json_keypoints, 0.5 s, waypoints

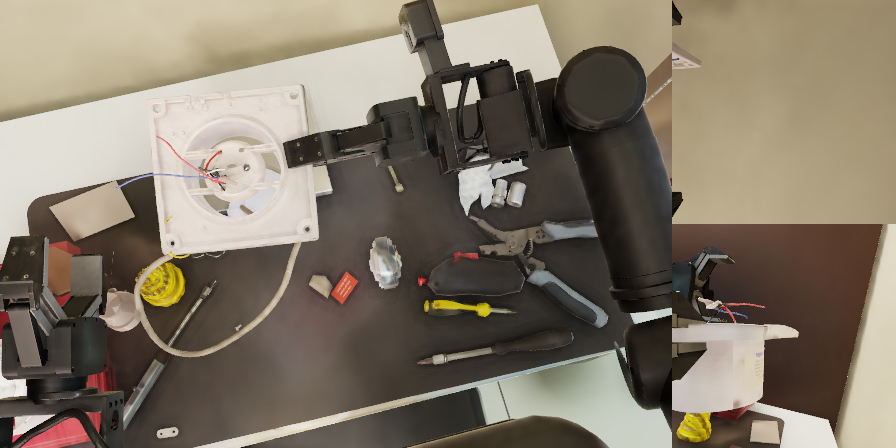R 382 -3 190, -2 100 0, 22 0 -98, 10. L 326 211 262, 98 -15 8, -8 2 100, 107. Camera 153 7 789, 24 -5 -97, -20 -98 0
{"right": {"points": [383.7, -123.5, 190.5, 378.2, -3.5, 204.6, 384.9, -3.5, 175.2]}, "left": {"points": [207.5, 229.3, 251.8, 320.5, 212.0, 324.9, 330.9, 209.8, 198.7]}}

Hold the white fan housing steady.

{"right": {"points": [415.7, -32.6, 189.0, 420.3, 87.2, 199.5, 420.6, 87.3, 179.5]}, "left": {"points": [207.7, 229.2, 252.0, 320.7, 212.0, 325.0, 331.0, 209.8, 198.8]}}
